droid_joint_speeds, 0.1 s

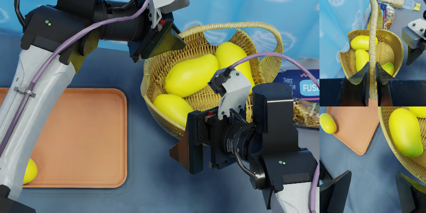R joints 14 84 61 -27 -38 3, 311 -43 155, 34 72 -61, 53 -68 -50, 76. L joints -13 113 116 -46 51 31, 445 1 279, 27 -87 -42, -94 -33 8, 9. Camera 58 -21 1047, 33 5 -94, 14 -99 0

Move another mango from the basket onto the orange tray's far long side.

[0.00, 0.00, 0.00, 0.00, 0.00, 0.00, 0.12, 0.00, 0.00, 0.03, -0.02, 0.01, 0.01, 1.00]
